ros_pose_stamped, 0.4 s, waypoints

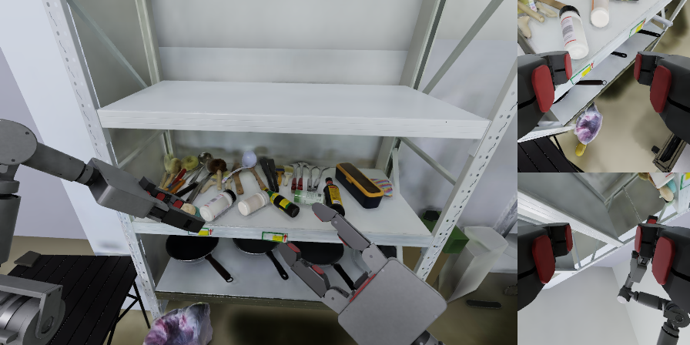R 578 -108 209, 69 67 27, -28 60 -75, 106. L 723 217 131, 45 -51 -73, -77 -63 -3, 106. Base. Camera 130 0 623, 87 0 -50, 0 -100 1
right_pose: {position: {x: 0.5785, y: -0.1083, z: 0.2086}, orientation: {x: -0.447, y: 0.404, z: -0.050, w: 0.797}}
right_gripper: {position: 0.1060}
left_pose: {position: {x: 0.7232, y: 0.2169, z: 0.1305}, orientation: {x: 0.838, y: -0.403, z: 0.339, w: 0.143}}
left_gripper: {position: 0.1060}
base: {forward: 0.0000, left: 0.0000, turn_left: 0.000}

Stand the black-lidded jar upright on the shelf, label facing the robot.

right_pose: {position: {x: 0.5783, y: -0.1082, z: 0.2089}, orientation: {x: -0.447, y: 0.404, z: -0.050, w: 0.797}}
left_pose: {position: {x: 0.7232, y: 0.2167, z: 0.1306}, orientation: {x: 0.838, y: -0.403, z: 0.339, w: 0.143}}
base: {forward: 0.0189, left: 0.0062, turn_left: 0.007}
